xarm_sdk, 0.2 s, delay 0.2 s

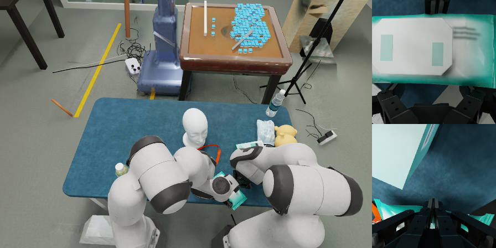R 267 -226 44, -17 30 -94, -74 -67 -8, 1. L 199 -145 29, 15 -15 -98, -73 -68 -1, 85. Camera -129 28 1169, 56 4 -83, 8 -100 1
right.set_servo_cartesian([267.2, -225.6, 44.0, -175.4, 19.7, -46.5])
right.set_gripper_position(13)
left.set_servo_cartesian([198.9, -144.5, 28.9, -179.4, -12.2, -47.1])
left.set_gripper_position(850)

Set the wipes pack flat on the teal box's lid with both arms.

right.set_servo_cartesian([258.6, -220.1, 69.0, -175.6, 20.7, -46.8])
right.set_gripper_position(3)
left.set_servo_cartesian([205.5, -149.4, 60.2, -179.8, -13.2, -46.6])
left.set_gripper_position(847)
